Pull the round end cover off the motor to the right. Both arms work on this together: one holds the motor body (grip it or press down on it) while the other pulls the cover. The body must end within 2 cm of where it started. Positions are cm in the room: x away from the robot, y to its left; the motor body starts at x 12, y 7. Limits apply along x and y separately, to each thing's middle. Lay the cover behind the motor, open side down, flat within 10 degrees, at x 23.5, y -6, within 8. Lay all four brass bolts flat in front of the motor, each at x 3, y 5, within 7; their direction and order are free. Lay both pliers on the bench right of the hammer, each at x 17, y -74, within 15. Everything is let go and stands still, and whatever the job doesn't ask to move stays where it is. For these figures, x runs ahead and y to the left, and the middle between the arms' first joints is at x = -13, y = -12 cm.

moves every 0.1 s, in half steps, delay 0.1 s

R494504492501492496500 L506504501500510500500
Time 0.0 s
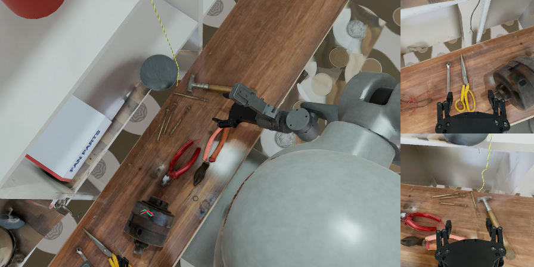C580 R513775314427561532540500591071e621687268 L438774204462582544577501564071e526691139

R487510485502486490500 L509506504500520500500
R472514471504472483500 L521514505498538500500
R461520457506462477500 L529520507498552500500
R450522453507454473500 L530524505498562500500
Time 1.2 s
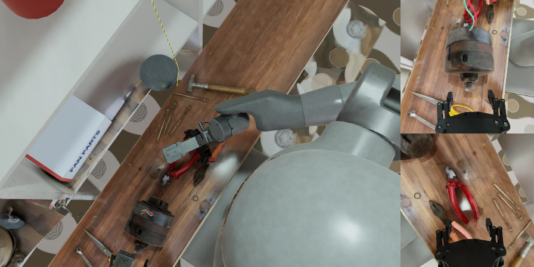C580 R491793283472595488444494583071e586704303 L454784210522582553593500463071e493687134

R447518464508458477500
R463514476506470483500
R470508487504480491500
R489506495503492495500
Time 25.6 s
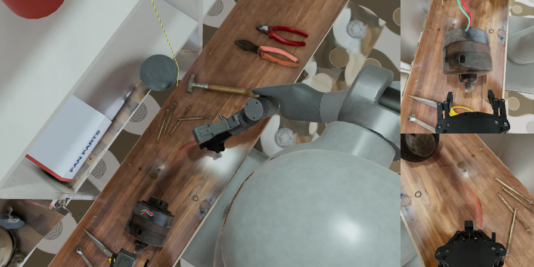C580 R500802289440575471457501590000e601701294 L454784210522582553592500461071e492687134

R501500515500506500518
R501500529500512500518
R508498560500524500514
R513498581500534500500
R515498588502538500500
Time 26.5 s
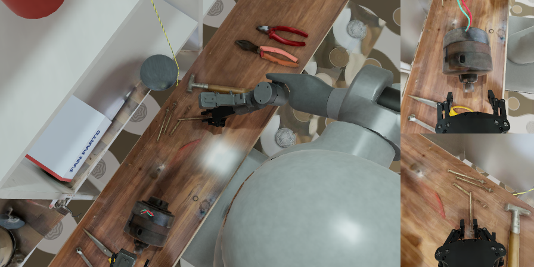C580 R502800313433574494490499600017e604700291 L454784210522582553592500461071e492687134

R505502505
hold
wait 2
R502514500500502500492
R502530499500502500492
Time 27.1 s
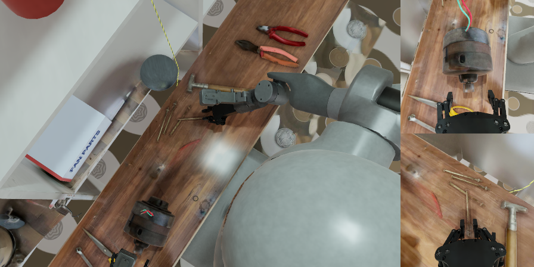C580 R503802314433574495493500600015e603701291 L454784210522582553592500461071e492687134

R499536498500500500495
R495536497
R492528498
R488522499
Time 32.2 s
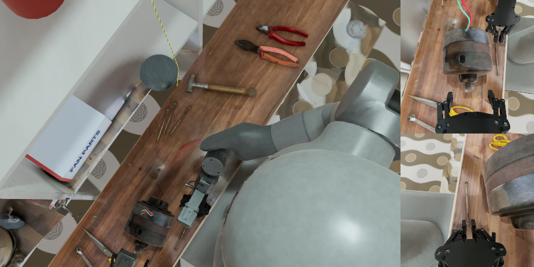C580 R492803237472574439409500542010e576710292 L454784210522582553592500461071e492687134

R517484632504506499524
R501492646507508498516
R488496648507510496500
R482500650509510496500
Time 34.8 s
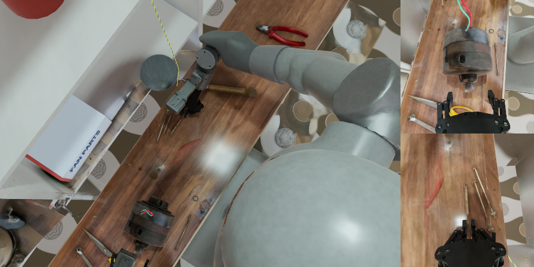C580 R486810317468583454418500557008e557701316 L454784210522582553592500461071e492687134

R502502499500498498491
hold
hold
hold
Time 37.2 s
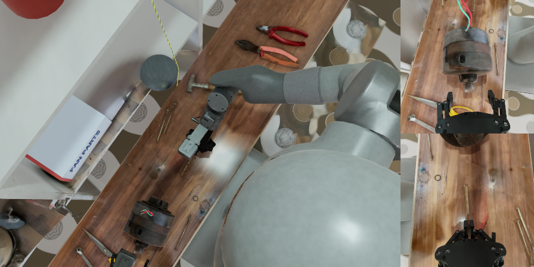C580 R496801277471583453414499552003e583704307 L454784210522582553592500461071e492687134

R524500351498492500497
R514502353498494501497
R508506352498494501497
R487512367
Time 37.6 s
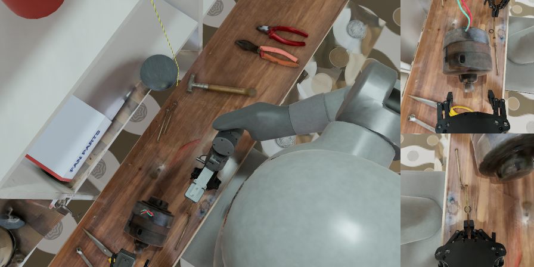C580 R499802249473583452412499548003e584707296 L454784210522582553592500461071e492687134

R472520380
R469524416
R472520446
R482522473
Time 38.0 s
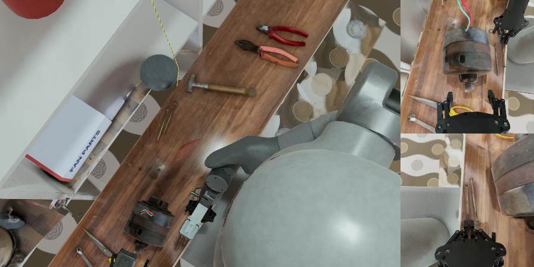C580 R494807230473583451412500548003e578710286 L454784210522582553592500461071e492687134

R488522483
R493516494500498500514
R496504499500498500507
hold
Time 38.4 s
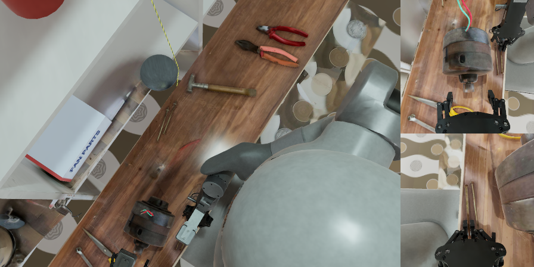C580 R493810228474583450412500548011e574711284 L454784210522582553592500461071e492687134

hold
hold
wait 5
R504484507
R508470516
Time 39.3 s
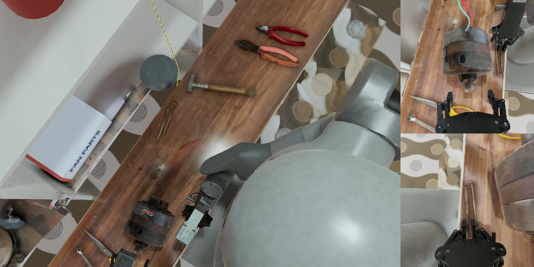C580 R492809229474583450412500547010e575711284 L454784210522582553592500461071e492687134

R526468546
R537468569
R529478600514500493523
R513486614523498489523
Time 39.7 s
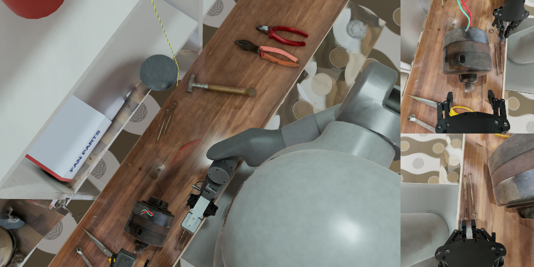C580 R499802242476585453411501546018e581709293 L454784210522582553592500461071e492687134

R483490628534496488515
R468498640543496484500
R456494637546494482500
R459498640548494481500
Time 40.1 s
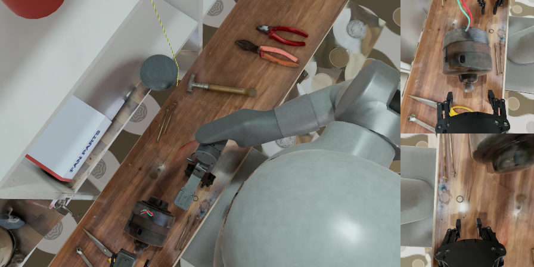C580 R495801269489597479410500543032e574707302 L454784210522582553592500461071e492687134

R458498638547494483500
R458498636546494482500
R460496638546494480500
R459496640546494480500
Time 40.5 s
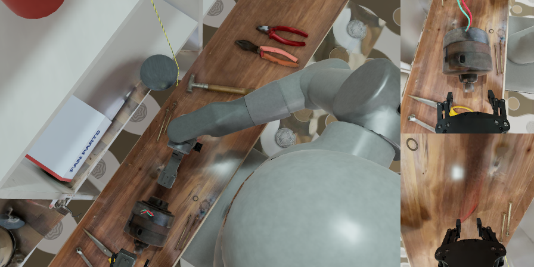C580 R489802294502600508408499539032e559705308 L454784210522582553592500461071e492687134

R463496625541496483500e406470512
R468496612537496484500e415470504
R476496583528496488500
R483496553518498494500
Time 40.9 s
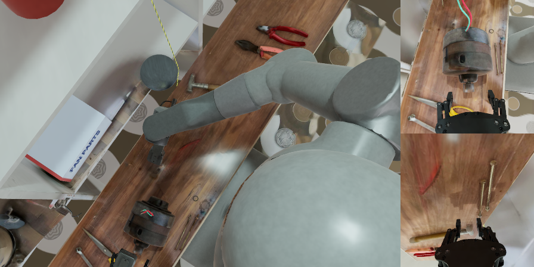C580 R482801320514592537407500536032e541700310 L454784210522582553592500461071e492687134

R494500523509498498500
R498500508
hold
hold
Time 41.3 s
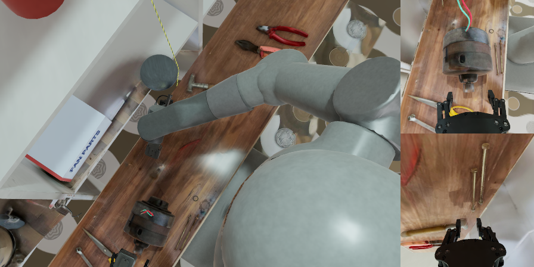C580 R481801323515590541406500535032e538699308 L454784210522582553592500461071e492687134

hold
R496514509500500500483
R492528517500500498483
R495534519500502498489
R493534521
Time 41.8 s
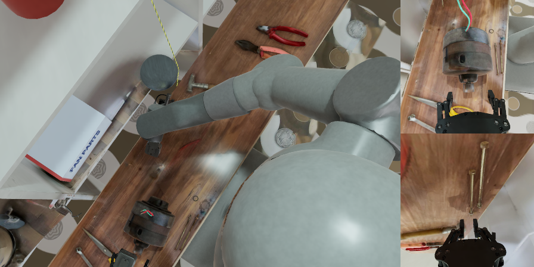C580 R480806325515590542406500534016e535699305 L454784210522582553592500461071e492687134

R500528516
R502520509
R503512505
hold
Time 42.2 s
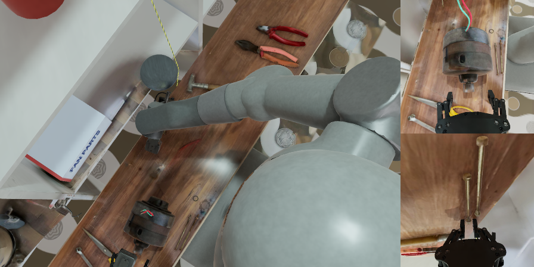C580 R480810328515590542406500534016e531698300 L454784210522582553592500461071e492687134

R500500500500502500483
R498500500498502500483
R498500500498500501491
R500498500500500502491
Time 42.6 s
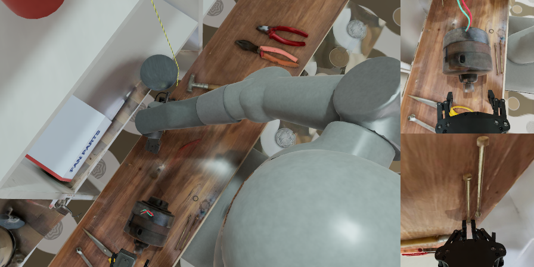C580 R479810328515590541406500534009e530698300 L454784210522582553592500461071e492687134

R504500501500502500491
R504482491
R500462482
R506460477
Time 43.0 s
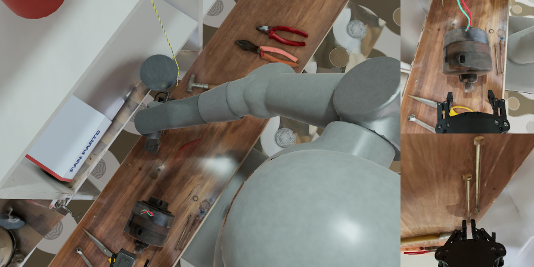C580 R479806326516590541407500536009e533698304 L454784210522582553592500461071e492687134

R513464474
R512482484e511492530
R503496495e498490516
R496496507
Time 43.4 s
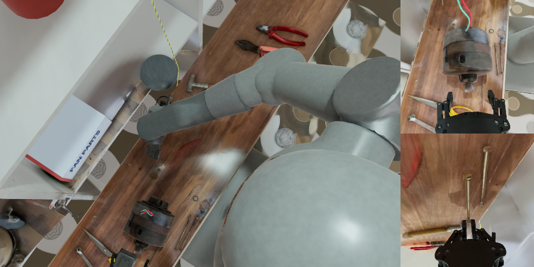C580 R481802323515590541406500535009e537698309 L454784210522582553592500461071e492687134

hold
hold
hold
R510502486
R522502470500504500491
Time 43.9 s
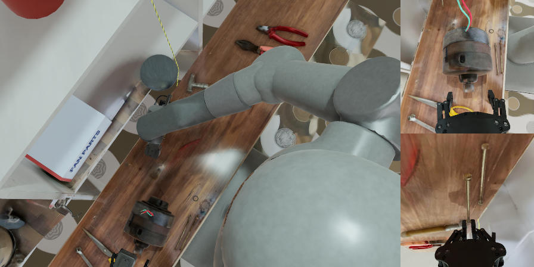C580 R481801322515590541406500535009e537698309 L454784210522582553592500461071e492687134

R544506439500508498491
R557508417500510500491
R562514408498510500491
R560516414499510498491e515512487
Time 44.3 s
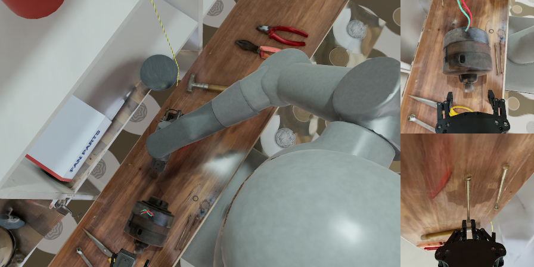C580 R491802308518590541410499543009e540700307 L454784210522582553592500461071e492687134

R540524440499506498491e504510483
R518532467
R514534487
R510532492
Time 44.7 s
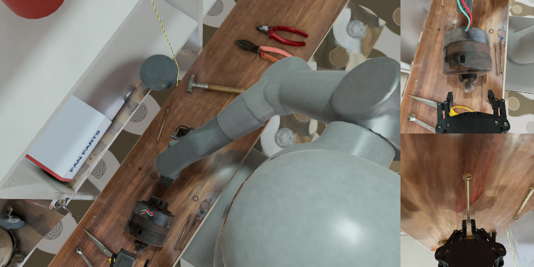C580 R496807300519590540410499544009e542702304 L454784210522582553592500461071e492687134

R505518495498502500514
R505506495498502500509
R503502497498500500506
R503502497
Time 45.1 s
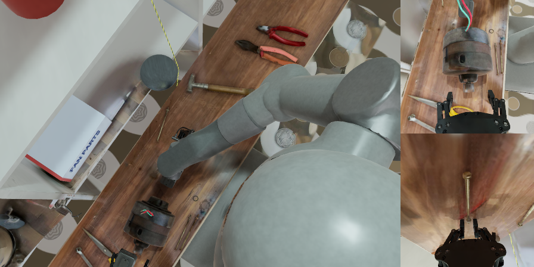C580 R496810300519590540411500545018e542703301 L454784210522582553592500461071e492687134

R504502499
R504502499
R503502497
R503502497
R503500497
R503500497
R502502499
R504502499
